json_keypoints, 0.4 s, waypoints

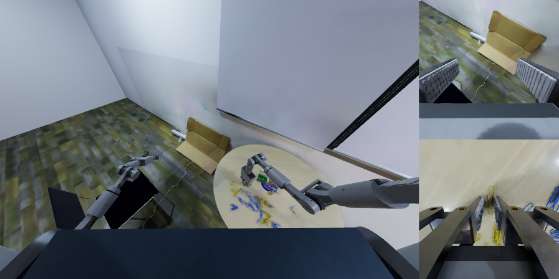R 467 -274 20, 7 -11 -99, -90 -44 -1, 17. L 615 426 184, 76 -3 -65, -1 -100 3, 81. Base. Camera 59 -2 904, 71 0 -70, -1 -100 -1
{"right": {"points": [458.8, -261.2, 138.8, 483.2, -265.9, 19.9, 450.2, -282.3, 19.5]}, "left": {"points": [523.6, 429.4, 261.8, 614.4, 375.6, 185.8, 615.8, 476.1, 182.8]}, "base": [0.0, 0.0, 0.000]}

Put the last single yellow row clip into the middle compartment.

{"right": {"points": [459.6, -261.2, 136.4, 483.5, -265.9, 17.5, 450.6, -282.0, 17.1]}, "left": {"points": [523.4, 429.8, 262.0, 614.1, 376.1, 185.7, 615.6, 476.6, 183.0]}}
